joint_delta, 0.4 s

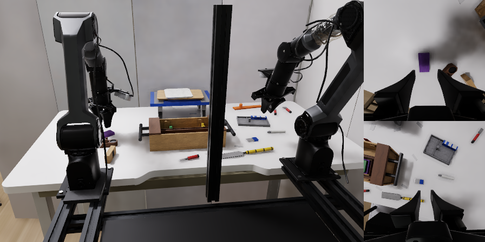R joints 8 67 -33 1 40 -8, 229 -270 132, 32 8 -94, 26 -97 0, 22. L joints 1 110 -67 0 51 52, 342 314 61, -2 0 -100, -77 -64 1, 51. Camera -617 126 475, 91 -10 -40, -11 -99 0

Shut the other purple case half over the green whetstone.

R500500500500500500499 L503508496505489498501
